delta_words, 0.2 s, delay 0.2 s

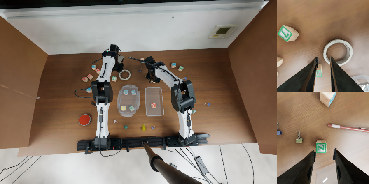R 125 859 441, 12 97 23, 90 -1 -43, 41. L -154 859 518, 5 98 17, 96 0 -28, 27. Camera 918, 0 93 36, 100 0 0

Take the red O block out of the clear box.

R left 7 up 72 near 47 tipnear 2 ccw 11 tipleft 1 open 9 L tipaway 0 close 1
